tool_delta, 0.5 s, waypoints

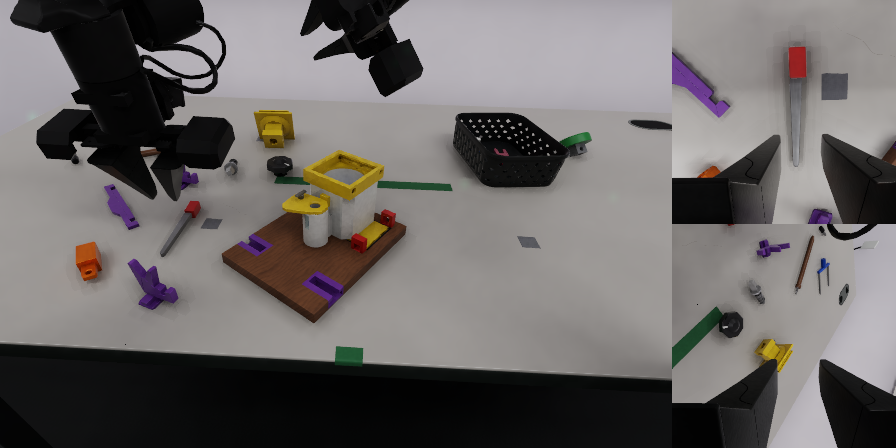R -20 80 455, -65 61 45, -51 -79 33, 28. L -203 231 368, 1 99 16, 100 1 -9, 27. Camera 301, 1 60 80, 100 -2 0

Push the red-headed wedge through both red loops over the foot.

R500500500500500500498 L501500556498499499499
